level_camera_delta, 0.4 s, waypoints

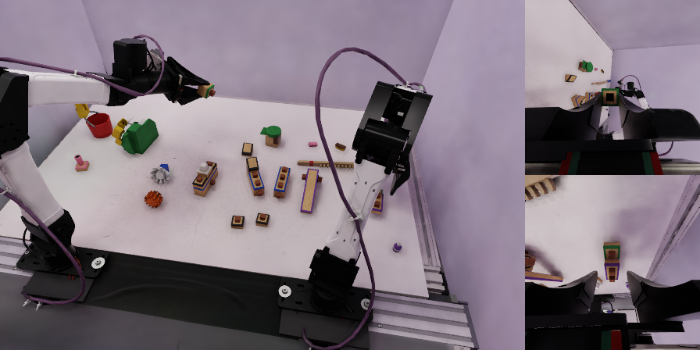R 319 672 626, 0 100 -2, 96 -1 -28, 61. L -159 483 811, 73 28 63, 34 -94 1, 31. Camera 727, 0 71 70, 100 0 0

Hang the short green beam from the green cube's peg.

R500526498500501500501 L500500500500500500488
